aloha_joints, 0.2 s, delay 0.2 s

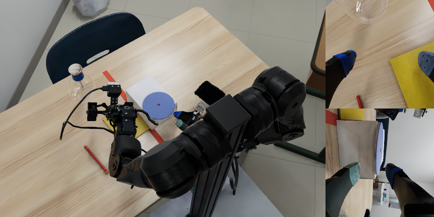R joints -7 26 -52 68 -73 -40 -24, 252 -71 83, 93 35 -15, 14 5 99, 35. L joints -35 -10 49 49 -14 14 30, 437 103 69, 73 2 -68, -33 -86 -38, 88. Camera -210 326 1150, 42 -31 -86, -59 -81 0
[-0.605, -0.177, 0.860, 0.850, -0.249, 0.248, 0.519, 0.96, -0.128, 0.454, -0.904, 1.180, -1.280, -0.695, -0.414, 0.38]

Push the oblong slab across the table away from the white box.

[-0.691, -0.069, 0.920, 0.576, -0.173, 0.255, 0.337, 1.00, -0.128, 0.454, -0.904, 1.180, -1.280, -0.695, -0.414, 0.38]
